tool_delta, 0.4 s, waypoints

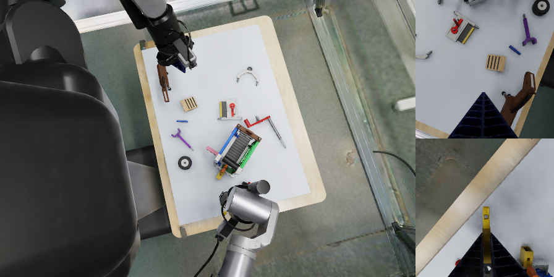R 81 952 -77, -14 98 -12, -84 -5 54, 12. L -82 841 376, 26 90 -34, -79 0 -61, 0. Camera 995, 0 99 17, 100 0 0

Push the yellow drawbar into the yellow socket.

R502515501513492438488 L547509522506510544500
